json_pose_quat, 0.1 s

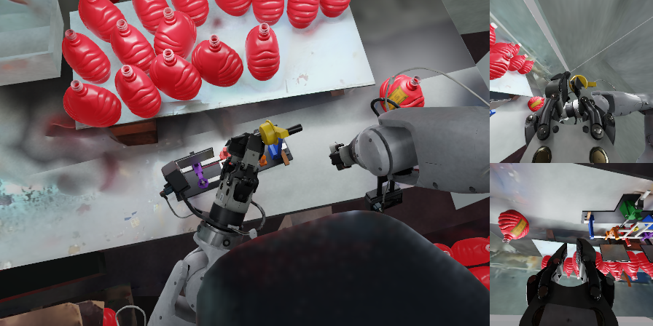R 384 -240 254, 29 2 -96, -11 99 -1, 16. L 388 -37 450, 76 -53 38, -53 -16 84, 7. Camera 163 35 1042, 31 -8 -95, -26 -97 0
{"right": {"position": [0.384, -0.240, 0.254], "rotation": [0.148, -0.053, 0.988, 0.001], "gripper": 0.016}, "left": {"position": [0.388, -0.037, 0.450], "rotation": [0.634, 0.538, 0.144, 0.537], "gripper": 0.007}}

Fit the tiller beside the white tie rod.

{"right": {"gripper": 0.017}, "left": {"position": [0.383, -0.049, 0.423], "rotation": [0.654, 0.509, 0.147, 0.539], "gripper": 0.000}}
